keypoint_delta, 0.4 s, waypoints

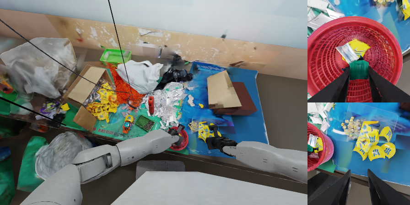R 357 845 132, -4 95 31, 99 0 12, 37. L 156 933 153, 28 96 4, 79 -20 -57, 38. Base. Head 0 64. Camera 997, -1 90 44, 100 1 0

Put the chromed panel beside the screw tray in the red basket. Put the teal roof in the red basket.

R501500500495500499504500500 L506514490513495488493503505
